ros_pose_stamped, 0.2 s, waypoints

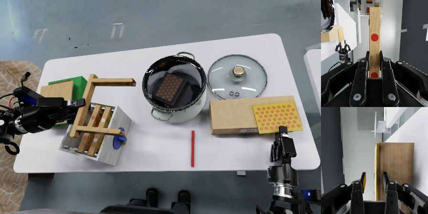R 360 -451 84, 99 -11 -2, -3 -1 -100, 37. L 337 105 318, 27 -96 8, 0 9 100, 21. Camera 166 -195 726, 38 20 -90, 10 -98 -18
right_pose: {position: {x: 0.3604, y: -0.4510, z: 0.0837}, orientation: {x: -0.481, y: 0.530, z: -0.524, w: 0.462}}
right_gripper: {position: 0.0372}
left_pose: {position: {x: 0.3374, y: 0.1047, z: 0.3181}, orientation: {x: 0.670, y: 0.100, z: 0.090, w: 0.730}}
left_gripper: {position: 0.0206}

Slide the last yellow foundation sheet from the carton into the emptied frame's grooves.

right_pose: {position: {x: 0.3601, y: -0.4509, z: 0.0816}, orientation: {x: -0.477, y: 0.535, z: -0.524, w: 0.460}}
right_gripper: {position: 0.0000}
left_pose: {position: {x: 0.3372, y: 0.1045, z: 0.3182}, orientation: {x: 0.670, y: 0.101, z: 0.091, w: 0.729}}
left_gripper: {position: 0.0000}
